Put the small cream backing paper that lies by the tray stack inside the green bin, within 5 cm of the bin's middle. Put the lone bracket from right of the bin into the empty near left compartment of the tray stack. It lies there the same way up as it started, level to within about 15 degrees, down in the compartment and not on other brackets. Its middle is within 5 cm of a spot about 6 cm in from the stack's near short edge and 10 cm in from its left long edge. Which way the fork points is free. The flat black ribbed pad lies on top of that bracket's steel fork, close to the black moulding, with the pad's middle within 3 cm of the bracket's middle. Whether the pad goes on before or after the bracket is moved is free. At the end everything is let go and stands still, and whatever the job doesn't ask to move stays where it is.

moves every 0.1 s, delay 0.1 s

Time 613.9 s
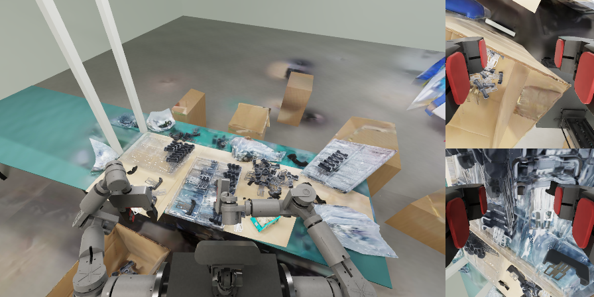C546 R503780420489582556493555417106e583688350 L401775374501600499600499501106e364712344

Re499508501
Re499507500
hold
hold
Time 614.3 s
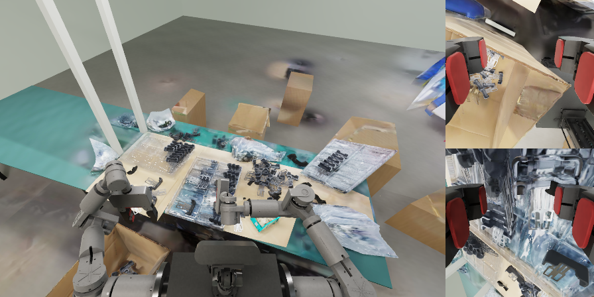C546 R503781420490582556493556417106e582689350 L401775374501600499600499501106e364712344

hold
R499501500
R500502501
R500502501
R500502501
R500502501
R500502501
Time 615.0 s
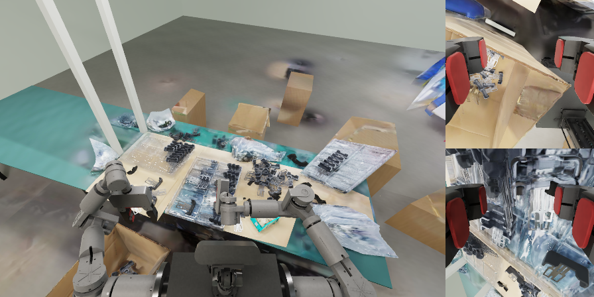C546 R503781420489582556493555417106e582690350 L401775374501600499600499501106e364712344

R500502501
R500503502e499509500
R500503502e499510500
R500502501
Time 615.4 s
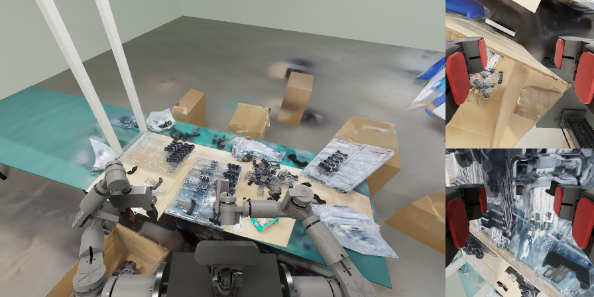C546 R503783421489582556493556417106e582692350 L401775374501600499600499501106e364712344

R500502501
R500500500
R500500500
R501500500
R500499499
hold
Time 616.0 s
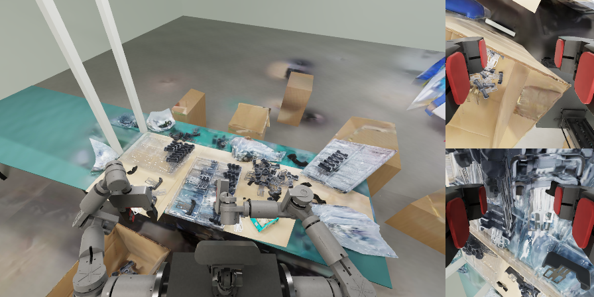C546 R503783421489582556493555417106e582693350 L401775374501600499600499501106e364712344

hold
hold
R499500501
hold
R498500500500499501500
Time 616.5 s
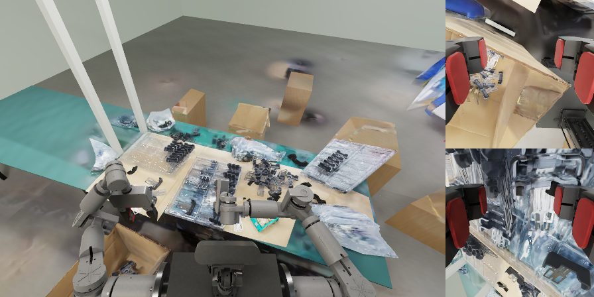C546 R503783421489582556493555417106e582693350 L401775374501600499600499501106e364712344

R497500501
R498500502500499501500
R498500501
R498500502
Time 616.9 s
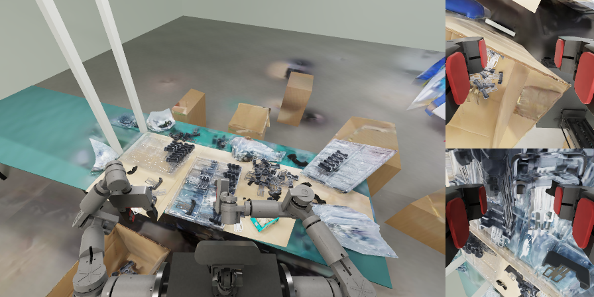C546 R503782421488582556494555417106e583693351 L401775374501600499600499501106e364712344

R497500501500500502500
R500500500500500500500
R500500500500500500500
hold
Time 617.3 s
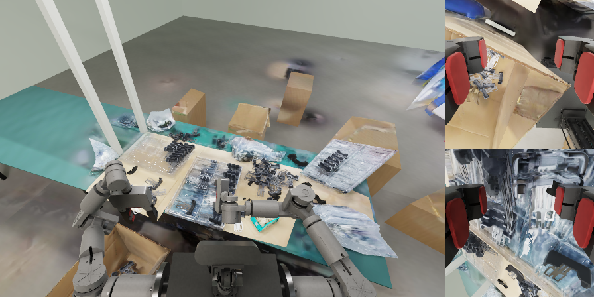C546 R502782422487582556494556417106e584693351 L401775374501600499600499501106e364712344

hold
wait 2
R500500499
R502500499500501499500
R502500499
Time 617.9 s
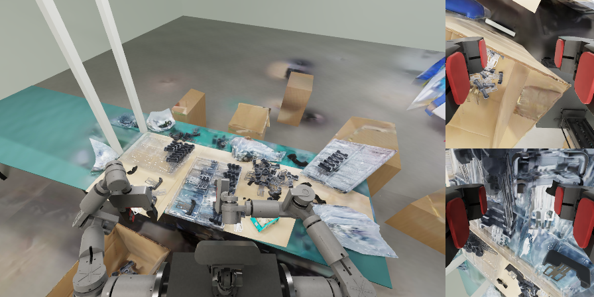C546 R502782422487582556494555417106e584693351 L401775374501600499600499501106e364712344

R502500499
R502500499500501499500
R502500499
R502500499
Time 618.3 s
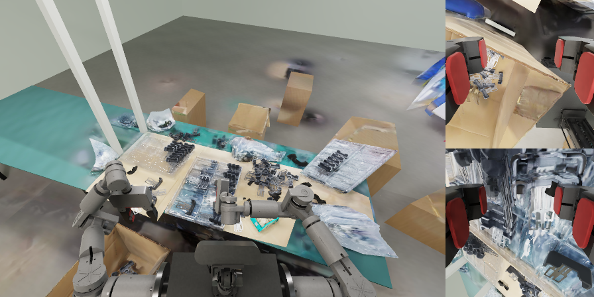C546 R503783421489582556493555417106e583693351 L401775374501600499600499501106e364712344

R503501499
R502501499e499506500
Re497507499
R500500501
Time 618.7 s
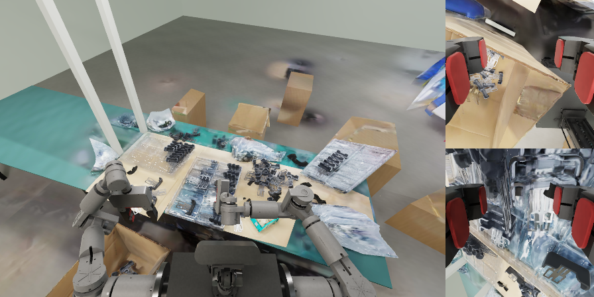C546 R503783421489582556493555417106e583694351 L401775374501600499600499501106e364712344

R499500501
R498500501500499501500
hold
R499500501500499502500
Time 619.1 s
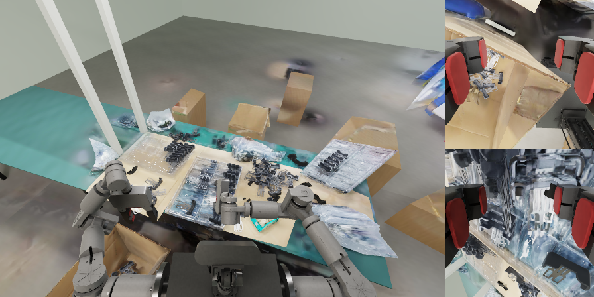C546 R503783421488582556493555417106e584695351 L401775374501600499600499501106e364712344

R498500501
R498500501500499502500
R500500500500500500500
R500500500500500500500
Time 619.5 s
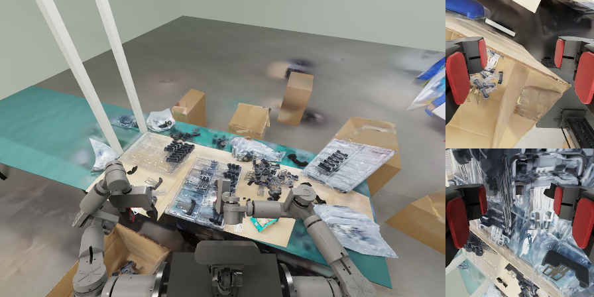C546 R503783421486582556493555417106e586695352 L401775374501600499600499501106e364712344

R499499499
hold
hold
hold
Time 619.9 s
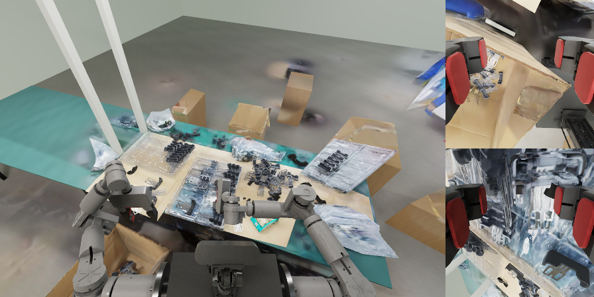C546 R502783421485582556493555417106e586695352 L401775374501600499600499501106e364712344

R500500499
R500499499500499501500
R499499500500499502500
R497499501501499503500
R496500501501497503500
R496500502500497503500
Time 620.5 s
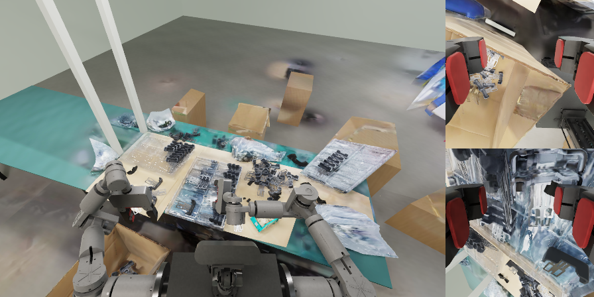C546 R501783421481581556493556417106e589696353 L401775374501600499600499501106e364712344

R498500501
R498500501500499503500
R497500501500498503500
R497500501500498503500
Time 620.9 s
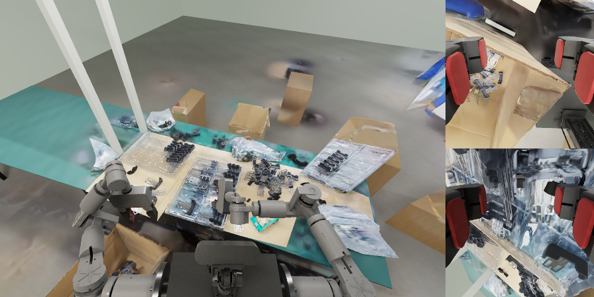C546 R500782422477580555494555417106e593697354 L401775374501600499600499501106e364712344

R500500500500500500500
R500500500500500500500
hold
hold
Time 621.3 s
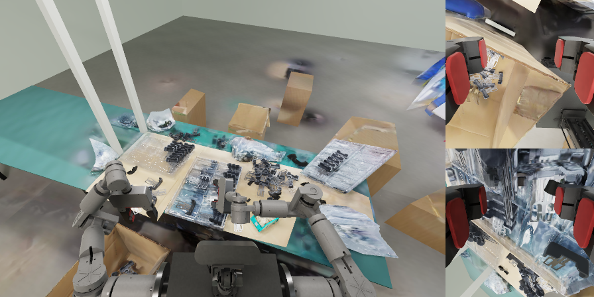C546 R500782422476580555494555417106e594697354 L401775374501600499600499501106e364712344

hold
hold
R502499497500499503500
R505498495501499505500
R507499496501498507500
